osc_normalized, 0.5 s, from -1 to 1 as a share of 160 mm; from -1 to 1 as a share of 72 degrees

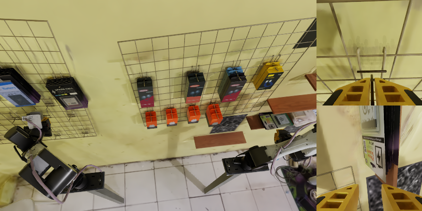R 180 -699 97, 92 -4 -39, -39 4 -92, 24. L 285 561 344, 94 6 -34, 1 -99 -14, 4. Camera -192 29 1144, 52 -3 -85, -10 -99 -2

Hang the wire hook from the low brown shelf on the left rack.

[0.000, 0.000, 0.000, 0.000, 0.000, 0.000, 0.49, -0.004, -0.008, -0.088, -0.014, 0.013, 0.001, 1.00]
